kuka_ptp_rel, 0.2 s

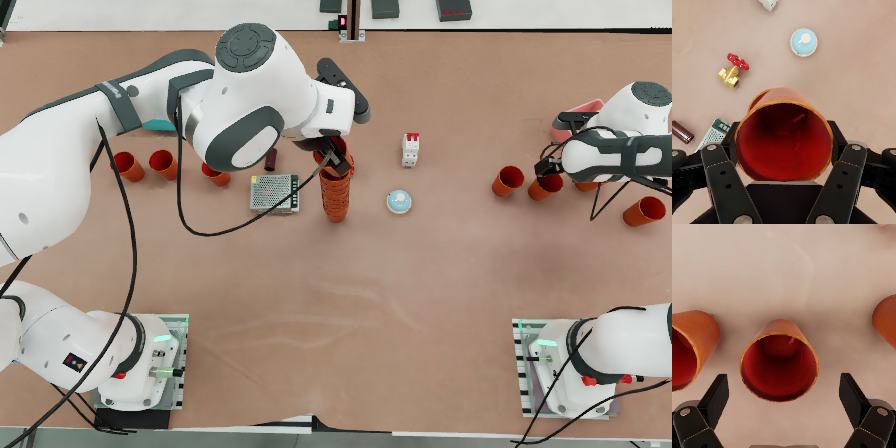R joints 2 -1 -3 -152 -1 151 1, 419 -531 94, 0 0 -100, -2 -100 0, 88. L joints -27 -9 -24 -121 -8 129 6, 342 48 367, 14 -27 -95, -82 -57 4, 68. Camera -39 29 1061, 32 2 -95, 1 -100 -1

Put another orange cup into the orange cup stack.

R: PTP_REL {A1 0.25, A2 -0.04, A3 -0.23, A4 0.01, A5 -0.01, A6 -0.06, A7 0.03}
R: GRIP(88.6)
L: PTP_REL {A1 -0.38, A2 0.33, A3 0.37, A4 0.50, A5 0.34, A6 -0.59, A7 -0.20}
L: GRIP(28.3)
